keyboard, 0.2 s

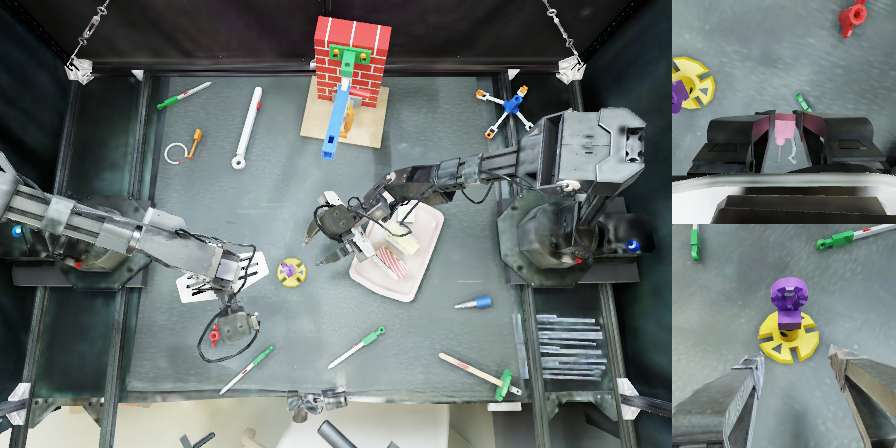R -37 808 134, -73 49 -47, -55 -1 84, 41. L -192 790 75, -8 99 -6, -94 -10 -34, 14. Camera 877, 1 97 23, 100 -1 0

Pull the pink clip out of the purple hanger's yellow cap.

R> w1 z2 L> d3 r4 s4 i1 q8 j2 x14
